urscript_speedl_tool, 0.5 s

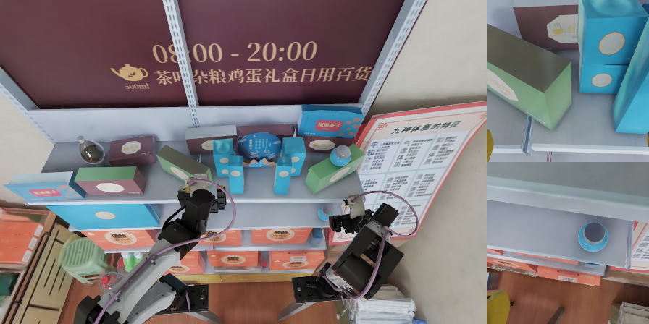R 373 951 389, -14 75 64, 98 2 19, 94. L -147 771 415, -2 45 90, 100 -3 3, 94. Camera 1244, -2 83 56, 100 2 0

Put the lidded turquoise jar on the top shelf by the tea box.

speedl(in_tool([-0.087, 0.020, 0.079, 0.03, 0.13, 0.00]), a=5) # right
rq_move(0) # right
speedl(in_tool([-0.026, -0.109, -0.022, 0.11, 0.03, -0.06]), a=5) # left
rq_move(0) # left
